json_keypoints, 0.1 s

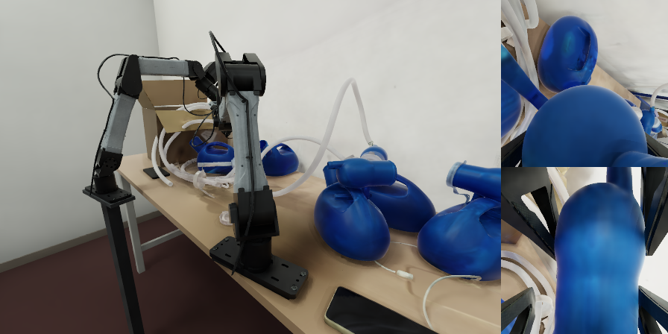R 442 78 231, 90 43 -9, 39 -68 63, 78. L 468 106 263, 41 -63 -66, 18 -65 74, 68. Camera -312 -514 333, 78 54 -30, 57 -82 0
{"right": {"points": [334.4, 26.6, 241.9, 423.0, 111.5, 199.9, 461.2, 45.0, 261.5]}, "left": {"points": [419.3, 181.6, 342.0, 476.2, 77.1, 295.3, 460.2, 134.4, 230.5]}}

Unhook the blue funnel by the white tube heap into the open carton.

{"right": {"points": [337.6, 23.7, 240.3, 428.1, 106.1, 197.1, 465.2, 38.5, 259.0]}, "left": {"points": [416.8, 184.1, 345.5, 470.6, 92.8, 284.4, 461.8, 123.4, 249.3]}}
